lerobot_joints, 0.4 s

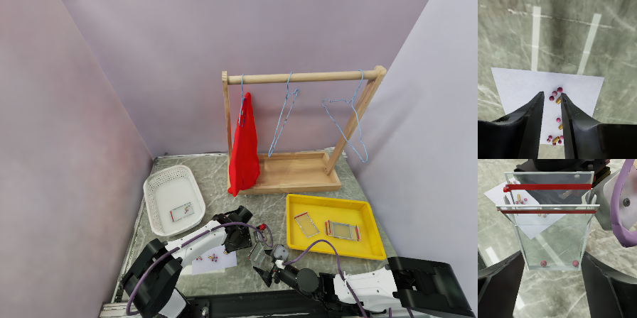R joints 78 79 12 55 25 5, 136 10 109, 60 78 -19, 79 -61 1, 66. L joints -44 92 55 -40 6 38, 209 109 50, 8 -23 -97, -99 -14 -5, 19. Camera -53 73 893, 66 -1 -75, -5 -100 -3
{"right_j1.pos": 78.0, "right_j2.pos": 78.7, "right_j3.pos": 11.8, "right_j4.pos": 54.6, "right_j5.pos": 25.2, "right_j6.pos": 5.2, "right_grip.pos": 76, "left_j1.pos": -43.8, "left_j2.pos": 92.4, "left_j3.pos": 54.7, "left_j4.pos": -40.0, "left_j5.pos": 6.0, "left_j6.pos": 38.1, "left_grip.pos": 21}

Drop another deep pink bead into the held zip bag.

{"right_j1.pos": 78.0, "right_j2.pos": 78.7, "right_j3.pos": 11.8, "right_j4.pos": 54.6, "right_j5.pos": 25.2, "right_j6.pos": 5.2, "right_grip.pos": 62, "left_j1.pos": -43.1, "left_j2.pos": 94.8, "left_j3.pos": 52.7, "left_j4.pos": -39.5, "left_j5.pos": 7.7, "left_j6.pos": 39.8, "left_grip.pos": 22}
